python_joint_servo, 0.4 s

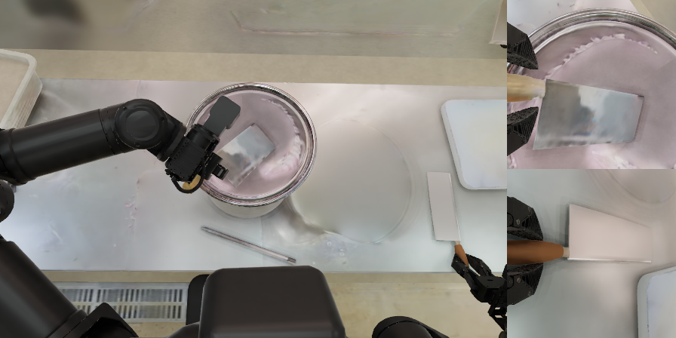R joints 52 -61 -7 -64 -67 -15 27, 201 -682 15, 69 -2 -73, -2 -100 0, 29. L joints 67 135 75 -115 158 51 68, 403 114 314, 29 -2 -96, -53 -83 -14, 49. Camera 130 21 1055, 33 -2 -94, 1 -100 3
right.servo_j([0.901, -1.059, -0.115, -1.117, -1.162, -0.270, 0.470])
right.gripper.move(0.029)
left.servo_j([1.166, 2.361, 1.312, -2.002, 2.760, 0.889, 1.188])
left.gripper.move(0.049)

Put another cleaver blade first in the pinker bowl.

right.servo_j([1.238, -1.131, -0.371, -1.397, -1.332, -0.123, 0.336])
right.gripper.move(0.000)
left.servo_j([1.166, 2.362, 1.310, -2.001, 2.762, 0.890, 1.188])
